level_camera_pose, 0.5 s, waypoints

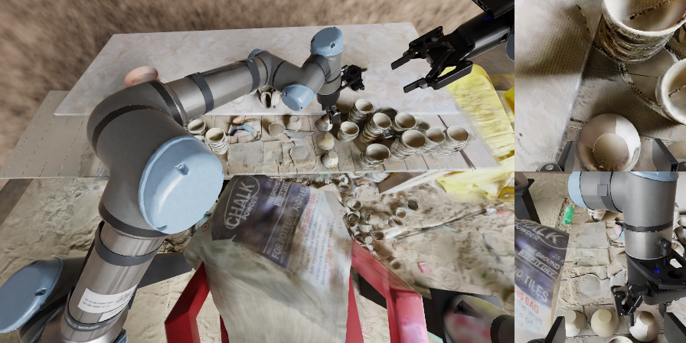R 351 315 401, -74 67 -1, -2 0 100, 87. L 262 537 486, 34 93 10, 24 2 -97, 71. Camera 584, -5 91 41, 100 6 0
R588579350426567499498500600087 L566634372534593510524502403071

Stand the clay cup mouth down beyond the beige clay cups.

R588579350426567499498500600088 L565625371534593510524502403088
